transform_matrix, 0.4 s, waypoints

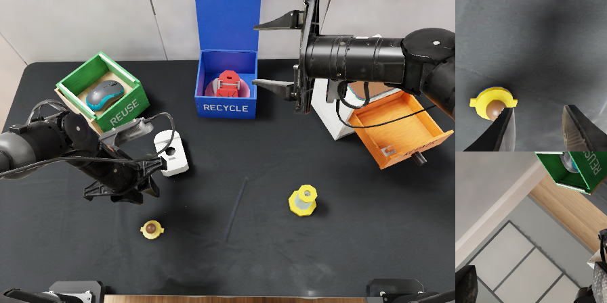R 366 -46 313, 38 86 -34, -71 4 -70, 75. L 218 176 94, -9 -34 -94, 24 -92 31, 30. Camera -1 -5 718, 44 3 -90, 0 -100 -3
right matrix: 0.596 -0.708 0.378 0.366 -0.504 0.037 0.863 -0.046 -0.625 -0.705 -0.335 0.313; gripper: 0.075
left matrix: 0.967 0.241 -0.086 0.218 0.200 -0.921 -0.335 0.176 -0.161 0.307 -0.938 0.094; gripper: 0.030

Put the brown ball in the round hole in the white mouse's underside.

right matrix: 0.603 -0.707 0.369 0.366 -0.502 0.023 0.864 -0.046 -0.620 -0.706 -0.342 0.313
left matrix: 0.966 0.255 -0.037 0.188 0.251 -0.963 -0.096 0.179 -0.060 0.084 -0.995 0.083; gripper: 0.029
